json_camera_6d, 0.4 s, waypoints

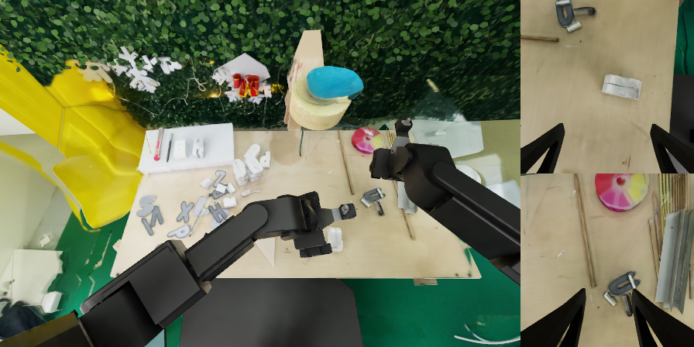R 315 -13 601, 7 7 100, 99 13 -8, 46. L 142 130 561, 54 29 79, 13 90 -42, 88. Base. Camera 656, -1 -48 -88
{"right": {"position": [0.315, -0.013, 0.601], "rotation": [0.131, -0.989, 0.064, 0.989, 0.126, -0.075], "gripper": 0.046}, "left": {"position": [0.142, 0.130, 0.561], "rotation": [0.835, -0.325, -0.444, 0.127, 0.899, -0.419], "gripper": 0.088}, "base": [0.000, 0.000, 0.000]}

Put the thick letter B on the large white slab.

{"right": {"position": [0.315, -0.013, 0.601], "rotation": [0.131, -0.989, 0.064, 0.989, 0.126, -0.075], "gripper": 0.047}, "left": {"position": [0.199, 0.147, 0.576], "rotation": [0.868, -0.196, -0.457, -0.052, 0.878, -0.475], "gripper": 0.089}, "base": [0.000, 0.000, 0.000]}
